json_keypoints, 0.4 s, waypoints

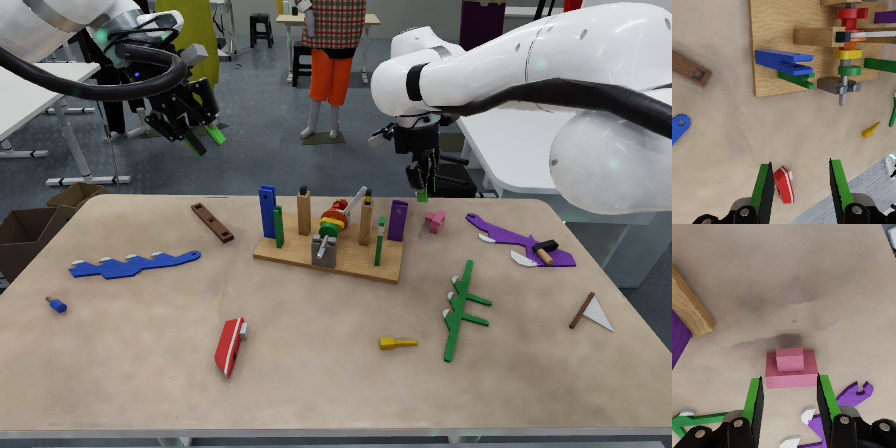R 663 -230 88, -14 -20 -97, 83 -56 0, 43. L 553 217 259, -11 -52 -85, -12 -84 53, 44. Camera -75 5 557, 79 -3 -61, -2 -100 2
{"right": {"points": [679.0, -206.5, 204.4, 636.6, -212.6, 87.9, 689.0, -248.3, 88.0]}, "left": {"points": [565.5, 279.6, 360.3, 548.6, 190.4, 275.5, 556.5, 244.2, 241.6]}}

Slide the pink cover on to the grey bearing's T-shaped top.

{"right": {"points": [677.7, -207.6, 181.8, 634.9, -216.0, 65.5, 688.4, -250.7, 65.8]}, "left": {"points": [565.5, 279.6, 360.4, 548.6, 190.7, 275.4, 556.5, 244.0, 241.8]}}
